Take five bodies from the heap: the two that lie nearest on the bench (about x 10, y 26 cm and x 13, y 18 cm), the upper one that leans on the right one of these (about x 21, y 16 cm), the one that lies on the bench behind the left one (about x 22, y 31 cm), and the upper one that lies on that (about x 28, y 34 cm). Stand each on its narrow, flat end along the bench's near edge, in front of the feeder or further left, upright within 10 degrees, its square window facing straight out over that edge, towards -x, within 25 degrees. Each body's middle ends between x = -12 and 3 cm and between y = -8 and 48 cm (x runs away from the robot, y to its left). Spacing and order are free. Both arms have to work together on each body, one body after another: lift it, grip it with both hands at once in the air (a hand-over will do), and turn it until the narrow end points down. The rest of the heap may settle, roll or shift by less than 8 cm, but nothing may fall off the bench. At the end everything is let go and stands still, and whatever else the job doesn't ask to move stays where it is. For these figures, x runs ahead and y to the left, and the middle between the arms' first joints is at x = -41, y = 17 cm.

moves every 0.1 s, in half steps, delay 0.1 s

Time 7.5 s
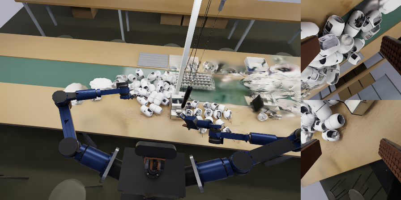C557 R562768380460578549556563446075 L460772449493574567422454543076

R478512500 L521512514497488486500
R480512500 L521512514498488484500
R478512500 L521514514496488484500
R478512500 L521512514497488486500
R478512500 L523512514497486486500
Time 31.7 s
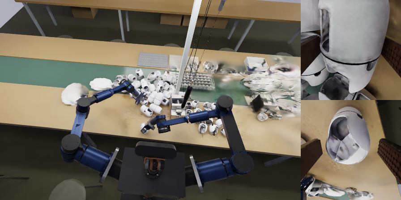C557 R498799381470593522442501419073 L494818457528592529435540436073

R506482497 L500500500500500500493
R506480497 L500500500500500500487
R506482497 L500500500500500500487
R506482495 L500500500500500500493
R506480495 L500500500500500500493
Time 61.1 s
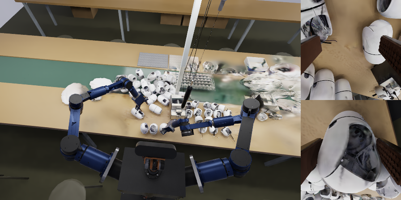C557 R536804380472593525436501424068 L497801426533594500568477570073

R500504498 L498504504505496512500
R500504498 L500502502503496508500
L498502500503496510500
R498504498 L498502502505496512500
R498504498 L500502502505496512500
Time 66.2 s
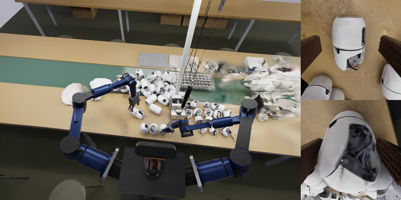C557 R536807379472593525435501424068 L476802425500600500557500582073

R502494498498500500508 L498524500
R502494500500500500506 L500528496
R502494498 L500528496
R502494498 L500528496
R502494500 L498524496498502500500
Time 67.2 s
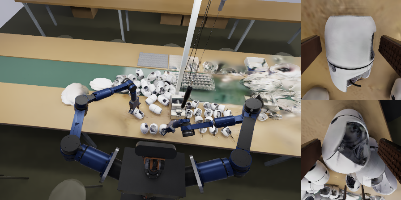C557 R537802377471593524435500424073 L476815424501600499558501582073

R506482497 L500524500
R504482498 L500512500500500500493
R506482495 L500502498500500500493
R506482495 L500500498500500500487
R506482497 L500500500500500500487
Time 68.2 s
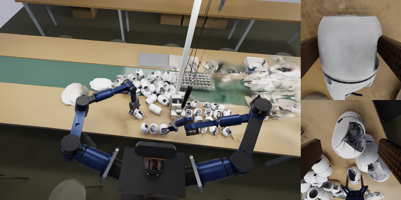C557 R541792376472593524435500424073 L476818424500600498558501582068

R513482513 L500472502
R513484513 L500472502
R513484511 L500472500
R513482511 L500472500
R509486509 L500480502
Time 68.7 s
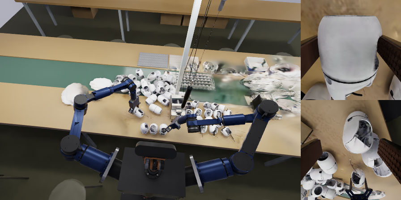C557 R545788379472593524435500424073 L476810424500600498558501581068

R507492507 L500486502
R507492505 L500486500
R502496502 L500492500
R500498500
hold
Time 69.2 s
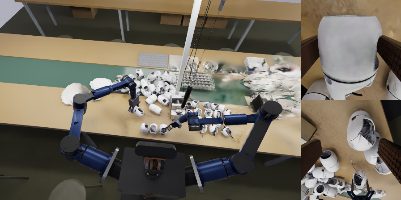C557 R546786380472593524435500424073 L476807424500600499558501581068

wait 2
R498492500504494498500 L510494495
R494484501508490495500 L519488490500502498490
R492482499507488493500 L523484490
R494482499505488493500 L519484492500504498490
R494482501507484493500 L519486492
R492482501511480491500 L521486490500504498490
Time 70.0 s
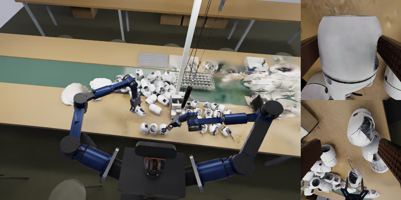C557 R545781380474593527443508418073 L480804422502600498559500581068

R492482499511480489500 L521486490500506498490
R492482499511480489500 L521486490500506498490
R492482501511480489500 L521484490
R492482501511480491500 L521486490500504498490
R490482501511480491500 L521486490500506498490
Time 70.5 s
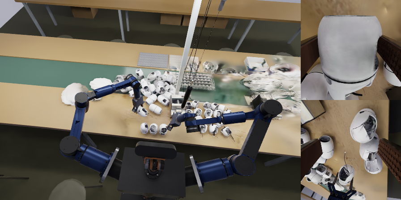C557 R543777380478592532461522410073 L485800420503600498562499578068

R490482503511480489500 L521486490498504498490
R490482503511480489500 L521486490498504498490
R488484503511480489500 L521486490500506498490
R488484503511478489500 L521484490500506498490
R488484503511480491500 L519484492500504498490
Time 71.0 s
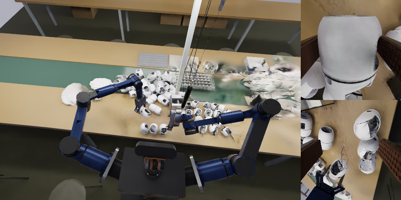C557 R541772380481591537482534408073 L491796416505600497566499575068

R488486505511480491500 L521486492500504498490
R488488505511478489500 L521486490500504498490
R488488505511480489500 L521486490500504498490
R488488503511480489500 L521486490500506498490
R488490505511480489500 L521486490500506496490
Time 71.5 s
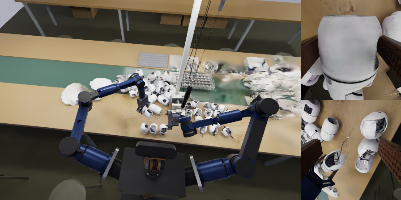C557 R538769382482588543504544411073 L497792414507600496569498572068

R490490505509480491500 L519486490
R490492505509480491500 L519484490500504498490
R490492505511480489500 L521484490500506498490
R492494503511480489500 L521486490500506498490
R492494505511480489500 L521486490
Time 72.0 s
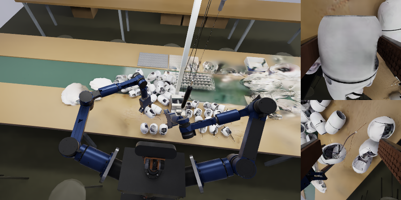C557 R535766384482586548526552418073 L502788411509599495572497569068

R492496505511480489500 L521486490500504498490
R492496503511480491500 L521486490498506498490
R492496503511478489500 L521486490498506498490
R494496505511478489500 L521486490
R494498503509482491500 L517488492500504498490
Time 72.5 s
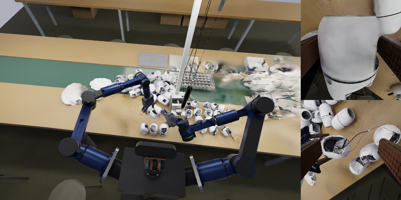C557 R533764385480582554547557432073 L508784408511599494575496566068

R496498502511480489500 L517488492500506496490
R494496505513478489500 L515488492
R496498502509482491500 L512492495500504498490
R496500502509480489500 L512492495500506498490
R496498502511478489500 L511492493500506498490
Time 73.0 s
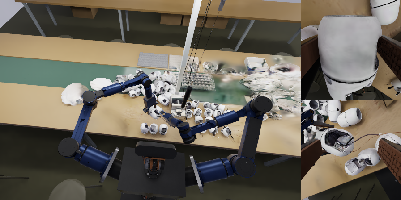C557 R532764386477578558565557449073 L512781407513599493578495562068

R496500500509482491500 L510494495
R496500502511480489500 L510494497500504498490
R496498502513478489500 L510494495500506498490
R498500502509482491500 L508494495
R498500502509482489500 L508494497498504498490
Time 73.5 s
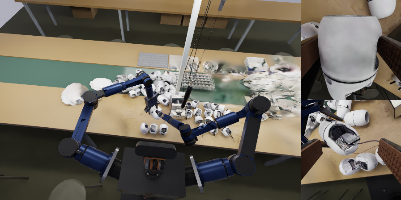C557 R530763387473574562579554470073 L514780405514599492581493559068

R498498500511478489500 L506496497498506496490
R498500500509482491500 L506498497
R500500502511482489500 L506496497500504498490
R496500502513478489500 L506496497500506498490
R498500502509482491500 L504498498
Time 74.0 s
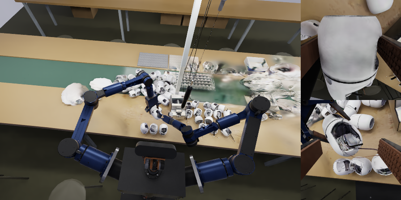C557 R529762387468570564588547492073 L516778405516598490583492555068

R500500500509482489500 L504498498500504498490
R498498500511480489500 L504498498500506496490
R498500502509482491500 L502498498
R500500502509482491500 L502498498500504498490
R498500502511480489500 L504498498500506498490
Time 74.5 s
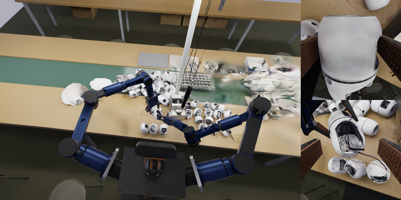C557 R529762388463567564592538513074 L517778404517598489585491552068

R498500502511480489500 L504498498498504498490
R500500502509482491500 L504498498498504498490
R500500502509482491500 L504498500500504498490
R498500502509484491500 L504496498500504498490
R498500502507488493500 L502496498
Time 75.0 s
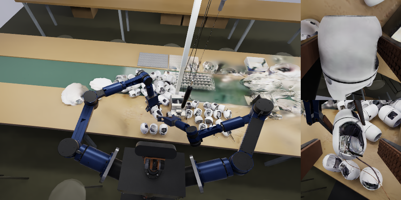C557 R528762388457565563590527534074 L518777403519597488587489548068

R498498500506490495500 L504498498
R500500500504494496500 L504498500500502500490
hold
hold
hold
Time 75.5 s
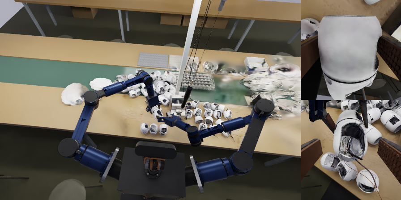C557 R527762388456564563589522540074 L519777403519597487587489547068

hold
R495508507
R491518513
R491520513498498500500
R489520513
R490518517
R487518515
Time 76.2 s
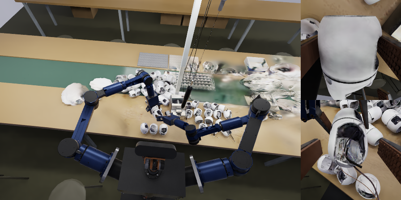C557 R526766392456564562589522540074 L519777403519597487588489547068

R487520515
R487520515
R487518515
R487518515
R493510509500500500493
